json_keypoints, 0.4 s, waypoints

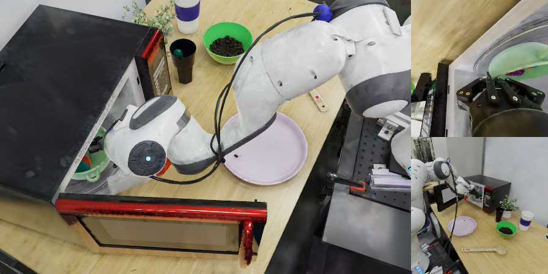R 775 281 96, 62 -38 -69, 63 76 14, 8. Camera 339 714 972, 19 -50 -84, -94 -35 0
{"arm": {"points": [700.6, 327.0, 178.7, 765.6, 270.1, 94.2, 783.4, 291.5, 98.2]}}

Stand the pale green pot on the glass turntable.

{"arm": {"points": [701.8, 323.7, 176.9, 769.8, 270.2, 93.1, 782.3, 285.6, 95.9]}}
